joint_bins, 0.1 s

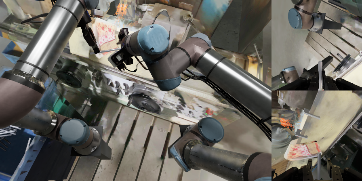R joints 129 -112 116 -136 -94 -68, 306 91 447, 56 38 -74, -76 -13 -64, 36. L joints 71 -96 89 -58 -118 64, 319 199 424, -51 -33 -79, 81 14 -57, 8. Camera -180 31 998, 46 0 -89, -2 -100 -1

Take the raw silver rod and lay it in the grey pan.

128 128 128 128 128 128 106 128 128 128 128 128 128 0
